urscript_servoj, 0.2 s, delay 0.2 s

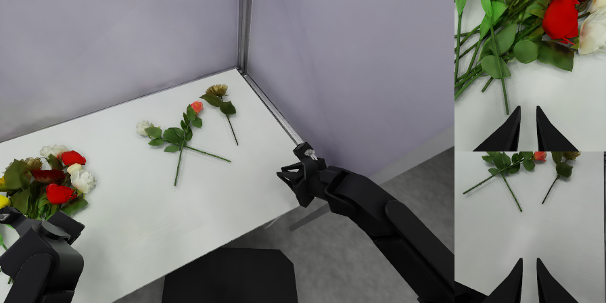R joints 5 32 25 -113 -27 14 43, 433 -116 131, 53 56 -64, 72 -69 -1, 16. L joints -28 -18 7 118 21 63 -59, 280 421 75, 25 41 -88, 87 -50 1, 17. Torso joints 32. Base. Camera 220 26 606, 50 1 -87, 3 -100 1
servoj([0.0867, 0.5617, 0.4401, -1.9714, -0.4767, 0.2387, 0.7439]) # right
rq_move(214) # right
servoj([-0.4951, -0.3176, 0.1164, 2.0524, 0.3664, 1.0949, -1.0358]) # left
rq_move(211) # left
set_torso([0.032])
set_base([0.000, 0.000, 0.0000])

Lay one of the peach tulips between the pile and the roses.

rq_move(213) # right
servoj([-0.5138, -0.2572, 0.2125, 1.9970, 0.4489, 1.0546, -0.9129]) # left
rq_move(208) # left
set_base([0.000, 0.000, 0.0005])
